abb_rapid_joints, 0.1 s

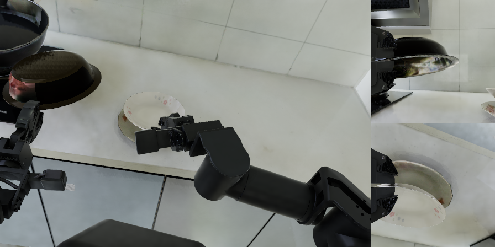R joints -87 -36 83 -118 12 57 52, 583 -16 78, 65 29 -70, 64 29 71, 5. L joints -22 75 -46 -141 -20 60 20, 538 313 125, 99 1 13, 13 0 -99, 4. Camera -10 11 703, 71 -10 -70, 5 -98 19
T_ROB_R: MoveAbsJ [-87.3,-35.7,83.3,-117.6,11.6,57.3,52.5], vmax, fine, tool0;
T_ROB_R: g_MoveTo 5.3;
T_ROB_L: MoveAbsJ [-21.7,75.5,-46.1,-141.0,-20.4,60.1,20.1], vmax, fine, tool0;
T_ROB_L: g_MoveTo 4.5;

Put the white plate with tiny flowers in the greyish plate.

T_ROB_R: MoveAbsJ [-87.4,-35.3,82.9,-117.1,11.5,56.9,52.3], vmax, fine, tool0;
T_ROB_R: g_MoveTo 0.0;
T_ROB_L: g_MoveTo 0.0;
